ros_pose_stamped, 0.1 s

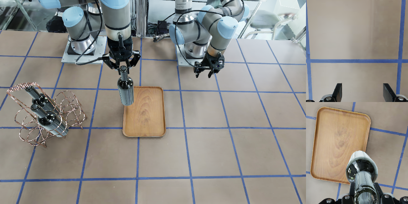R 424 -65 298, 0 0 -100, 21 -98 0, 31. L 295 342 121, 0 0 -100, 1 -100 0, 64. Camera 872 11 825, -50 6 -86, 2 100 6
right_pose: {position: {x: 0.4238, y: -0.0648, z: 0.2981}, orientation: {x: 0.995, y: 0.104, z: 0.001, w: 0.001}}
right_gripper: {position: 0.0308}
left_pose: {position: {x: 0.2950, y: 0.3416, z: 0.1205}, orientation: {x: -1.000, y: -0.004, z: 0.000, w: 0.002}}
left_gripper: {position: 0.0640}

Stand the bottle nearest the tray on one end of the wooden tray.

right_pose: {position: {x: 0.3755, y: 0.0137, z: 0.2640}, orientation: {x: 0.992, y: 0.129, z: 0.001, w: 0.001}}
right_gripper: {position: 0.0002}
left_gripper: {position: 0.0642}
